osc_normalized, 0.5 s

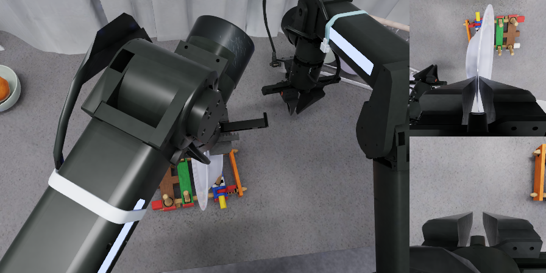R 407 -288 126, -30 6 -95, 8 100 3, 15. L 319 -46 328, 20 -18 -96, 21 97 -14, 4. Camera 157 6 756, 36 -11 -92, -29 -96 1

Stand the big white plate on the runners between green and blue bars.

[0.000, 0.000, 0.000, 0.000, 0.000, 0.000, 0.68, -0.022, -0.034, -0.028, -0.004, -0.003, 0.038, 1.00]
